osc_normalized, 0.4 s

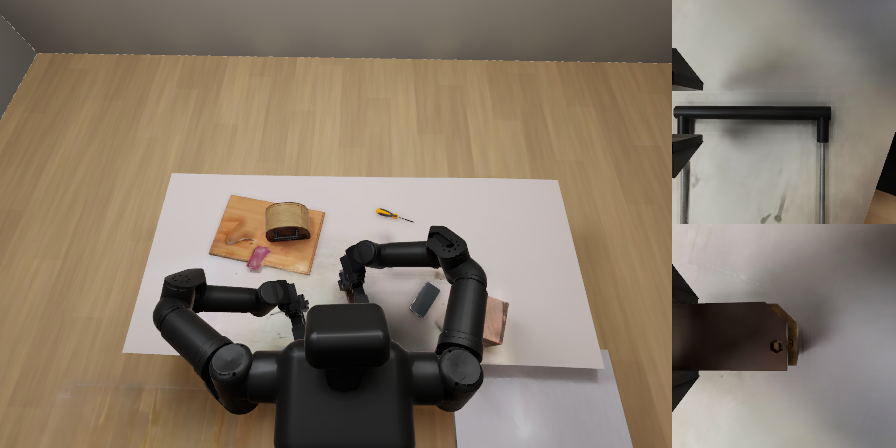R 313 -28 102, -1 0 -100, -31 95 0, 48. L 227 169 60, 1 -4 -100, -30 95 -4, 34. Camera 6 3 1375, 40 2 -92, 1 -100 -2

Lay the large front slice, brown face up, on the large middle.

[-0.017, -0.007, -0.021, 0.000, 0.000, 0.000, 0.36, 0.000, 0.000, 0.000, 0.000, 0.000, 0.000, 0.38]
